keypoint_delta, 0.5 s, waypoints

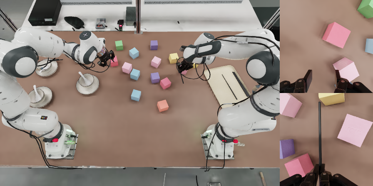R 307 999 691, -26 97 -3, 96 26 9, 6. L -219 977 750, 23 96 18, 73 -29 62, 46. Camera 1119, 0 89 45, 100 0 0

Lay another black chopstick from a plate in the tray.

R609494471547512502537502505 L388496530458512514481500478
